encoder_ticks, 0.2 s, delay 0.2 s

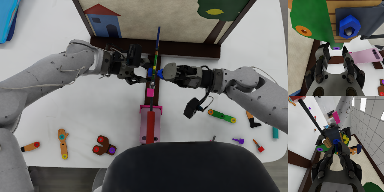R joints -28 -40 1 -86 -99 14 -48, 399 -29 276, 10 99 3, 32 -6 95, 8. L joints 8 -62 30 -63 44 -40 43, 419 9 199, -10 -94 -31, -99 11 1, 37. Camera 193 31 1072, 17 0 -99, 1 -100 0
1733,1591,2059,1074,921,2206,1506,8,2134,1340,2391,1334,2546,1589,2532,37

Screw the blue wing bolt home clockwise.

1717,1612,2063,1029,1145,2000,1542,0,2134,1340,2391,1334,2546,1589,2532,0
